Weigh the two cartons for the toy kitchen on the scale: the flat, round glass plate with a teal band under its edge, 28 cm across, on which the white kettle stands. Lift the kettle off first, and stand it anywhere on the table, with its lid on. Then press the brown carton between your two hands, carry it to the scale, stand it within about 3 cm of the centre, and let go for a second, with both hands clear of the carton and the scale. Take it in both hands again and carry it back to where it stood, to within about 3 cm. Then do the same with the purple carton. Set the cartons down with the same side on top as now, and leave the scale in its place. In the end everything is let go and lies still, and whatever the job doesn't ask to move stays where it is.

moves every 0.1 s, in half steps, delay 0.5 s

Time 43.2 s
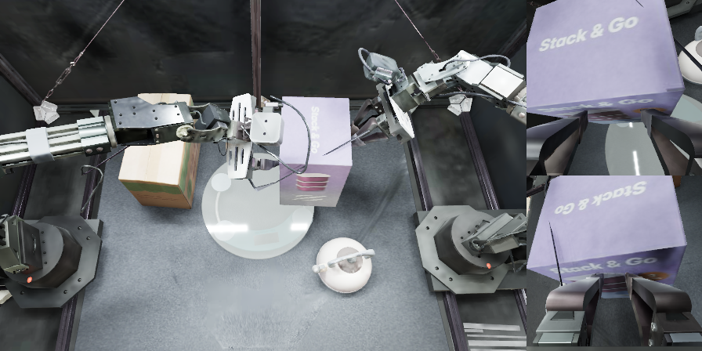C566 R542652336428566481495467406021 L509656334567572520506468595053

R410490454501504512500 L452520450502508500500
R428506460502502510500 L468528456502506500500
R446524467500502506500 L480540463500506500500
R461522474 L495540470500506500500
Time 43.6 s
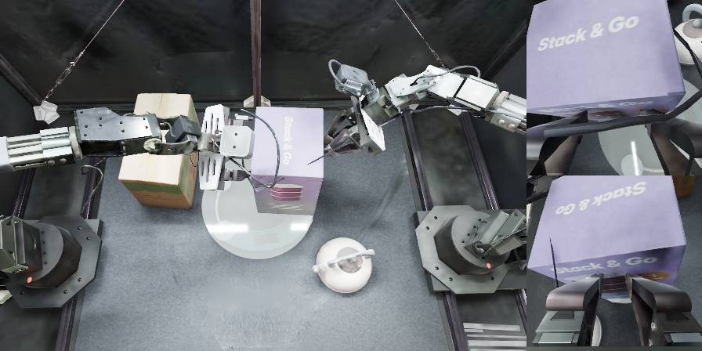C566 R530654331427566481495467406022 L497658329564574521506468595053

R471516477 L505534472500506498500
R479506481500500506500 L511522477500506496500
R481502481500498504500 L513524477500506498500
R504498496500502502500 L489522487498502504500
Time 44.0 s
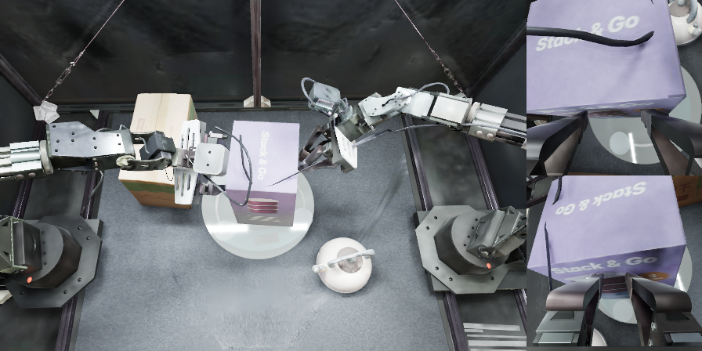C566 R519659326426566483493468406022 L486663324562576521508468594053

R524498509502504500500 L470522497498500508500
R529496517 L464522502498498508500
R531486518 L464508502498498506500
R529484513 L470498501
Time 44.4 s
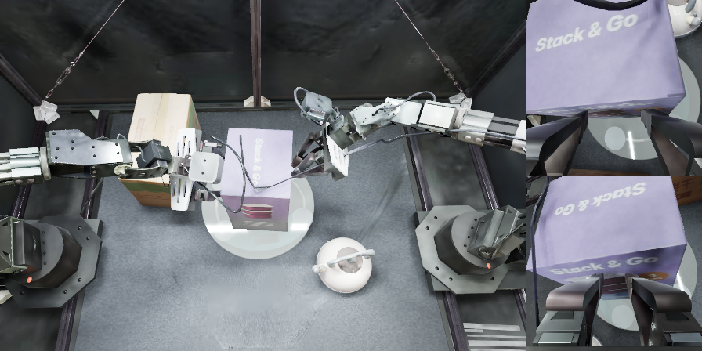C566 R517663325426565483493468406022 L484667323562576521508468594053

R524484505500502500500 L474494499498498504500
R520488503 L476498499
R518490505 L480500499498498504500
R516490507 L484504499
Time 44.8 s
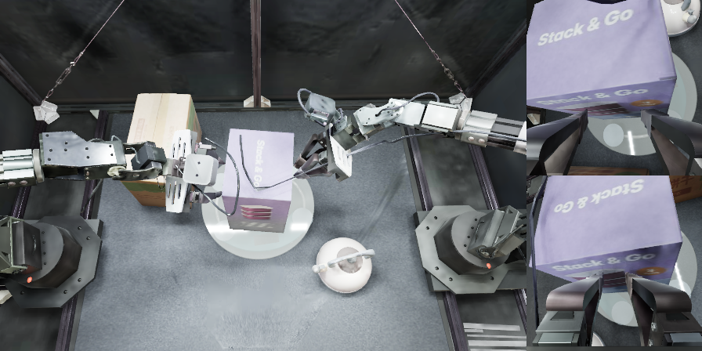C566 R519664325426566483492468406022 L482666322562576520509467594053

R516490507 L486504499498498504500
R516490505 L486504499
R516490505 L488502499498498502500
R512492507500502500500 L490506500
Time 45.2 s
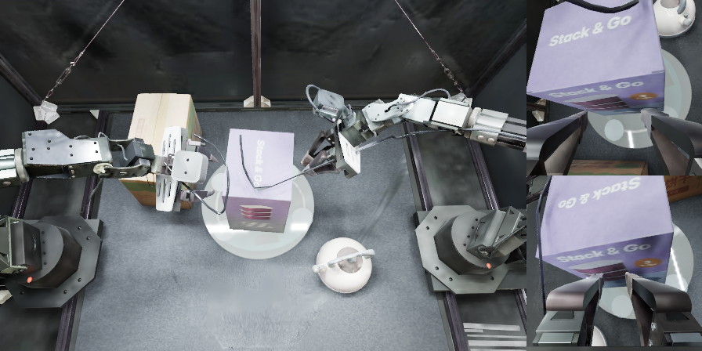C566 R522662325427566483493467406022 L479662322562575520509467594053

R510496506 L494512502
R508496508 L494516502
R506496508 L496518502
R506496508 L496518502
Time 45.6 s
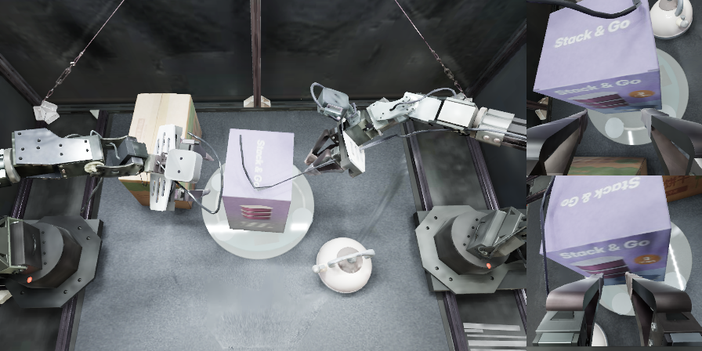C566 R524661325426566483493467406022 L477660321563575520509467594053

R504496508 L496516502
R504498506 L496518502
R502498504 L496516502
L496516502
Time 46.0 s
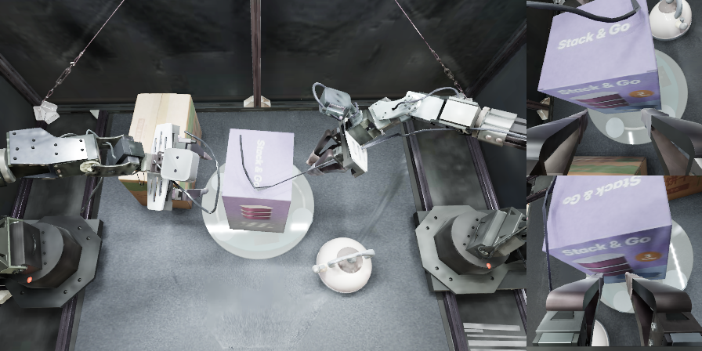C566 R525660325427566482493467406022 L476658321563575521509467594053

L496512502
L496508502
L498504504
hold
hold
